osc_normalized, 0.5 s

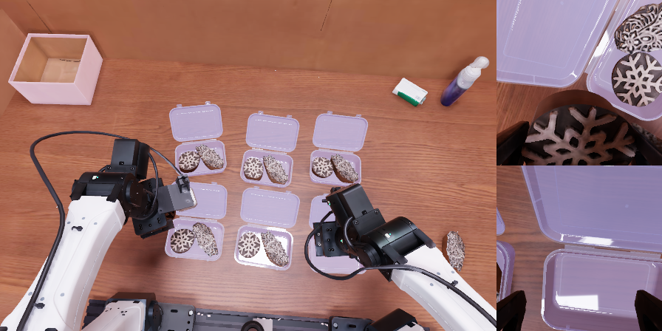R 199 -146 106, 24 8 -97, 16 -99 -4, 71. L 222 245 119, 15 -9 -98, -91 -39 -11, 64. Camera 44 42 803, 41 2 -91, 8 -100 1

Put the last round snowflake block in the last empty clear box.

[0.014, -0.362, 0.002, -0.015, -0.024, -0.135, -0.59, -0.005, -0.393, 0.019, -0.025, 0.003, -0.106, 0.49]
